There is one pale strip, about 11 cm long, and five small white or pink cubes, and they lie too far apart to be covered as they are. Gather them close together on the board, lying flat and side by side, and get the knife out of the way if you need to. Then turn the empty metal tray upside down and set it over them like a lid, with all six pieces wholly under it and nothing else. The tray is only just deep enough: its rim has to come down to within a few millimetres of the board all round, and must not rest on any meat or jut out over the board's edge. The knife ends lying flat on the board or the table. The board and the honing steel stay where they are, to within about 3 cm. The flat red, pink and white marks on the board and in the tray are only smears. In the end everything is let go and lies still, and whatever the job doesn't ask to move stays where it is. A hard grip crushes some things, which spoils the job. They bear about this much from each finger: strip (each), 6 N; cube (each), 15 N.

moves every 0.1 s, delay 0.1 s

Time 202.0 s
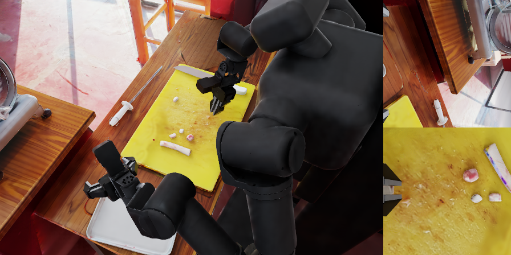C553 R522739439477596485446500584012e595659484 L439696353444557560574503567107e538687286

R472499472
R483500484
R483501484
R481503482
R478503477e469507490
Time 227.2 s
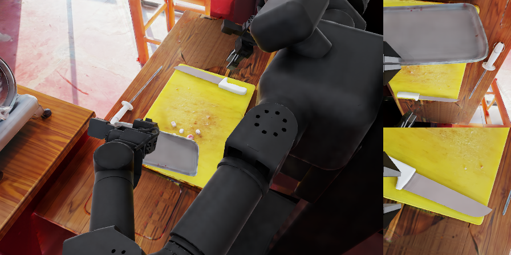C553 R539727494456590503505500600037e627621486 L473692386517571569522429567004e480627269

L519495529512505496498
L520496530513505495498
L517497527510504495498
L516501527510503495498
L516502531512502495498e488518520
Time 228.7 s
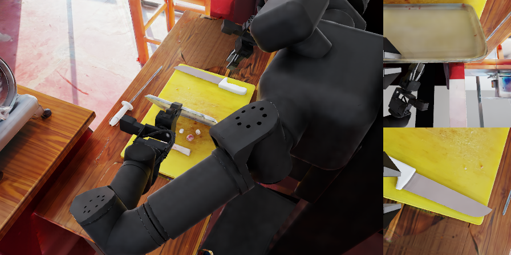C553 R539727494456590503505500600037e627621486 L488705415533523592510403521018e467646293

L493521481499500500510
L493522481497500500500
L492525480497500500500
L493522483
L496524485495500502500
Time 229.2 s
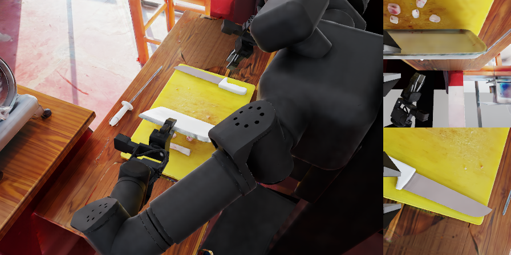C553 R539727494456590503505500600037e627621486 L484715406532526591510403523028e469647290

L496530484492500504500
L496526487493500502500
L497526489491500503500
L497530490488500505500e503507500
L499525492490500504500e503507500
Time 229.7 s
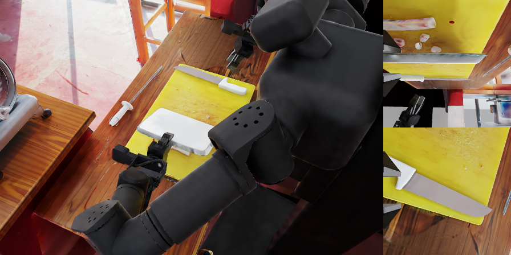C553 R539727494456590503505500600037e627621486 L481730399529543586517410539028e470648290

L500521496492500503500
L500520497491501504500
L500518498492501503500
L500514498494500502500
L500511499495500502500
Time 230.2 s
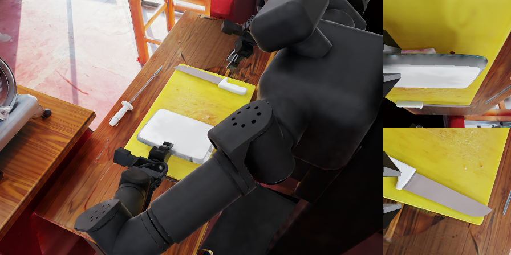C553 R539727494456590503505500600037e627621486 L480738398527555579522416550028e470650291

L501510499496500502500
L502508500496500502500
L502508499496500501500
L503507500497501501500
L502507500497501501500
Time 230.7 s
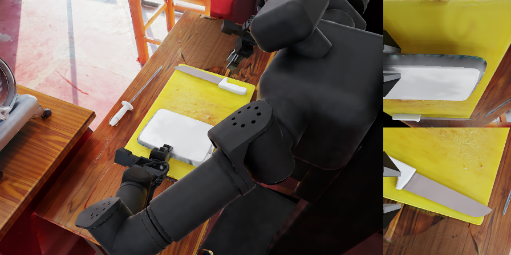C553 R539727494456590503505500600037e627621486 L480742397525561575524421556028e469651292

L501507499497500501500
L501504500
L502502500
L502501500
L502501500
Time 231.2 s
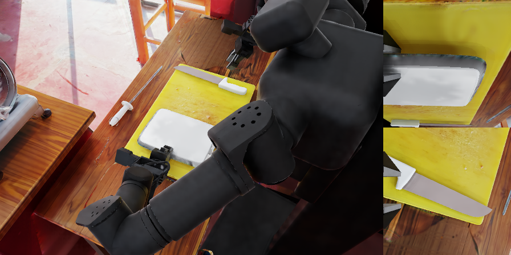C553 R539727494456590503505500600037e627621486 L480744397524564573525423559028e469651293

L502501500
L502501500
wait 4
L498500494
L495500489
L492497484
L491494484
L490475482
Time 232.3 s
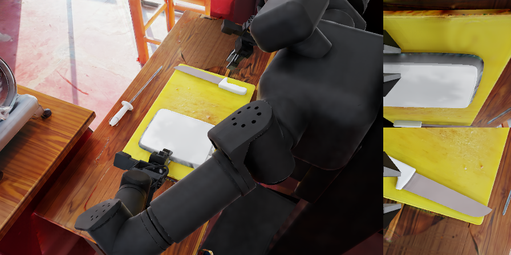C553 R539727494456590503505500600037e627621486 L479744393525564573525423559028e470649290

L491458481
L488449482
L489448483
L492468490
L495488498
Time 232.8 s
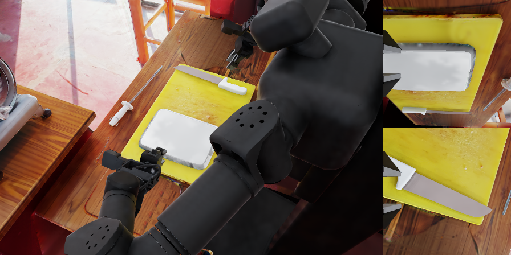C553 R539727494456590503505500600037e627621486 L474724383524564573525423559028e474638278

hold
hold
hold
hold
hold
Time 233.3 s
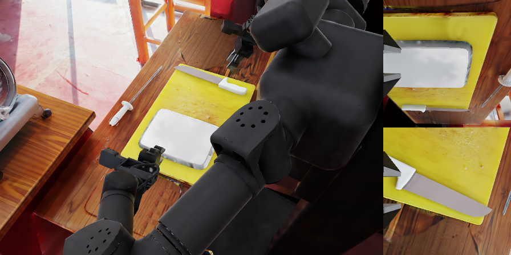C553 R539727494456590503505500600037e627621486 L474723383524564573525423559028e475637277

hold
hold
hold
hold
hold
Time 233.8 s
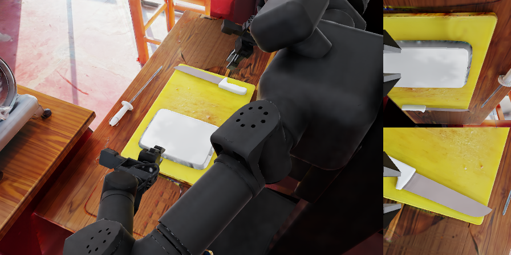C553 R539727494456590503505500600037e627621486 L474723383524564573525423559028e475637277

hold
hold
hold
hold
hold
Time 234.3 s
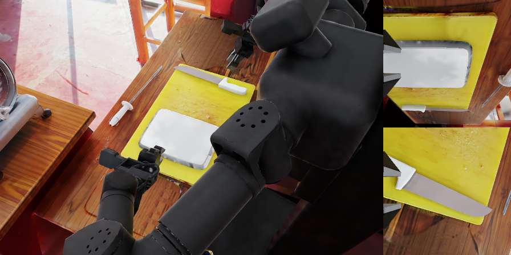C553 R539727494456590503505500600037e627621486 L474723383524564573525423559028e475637277

done
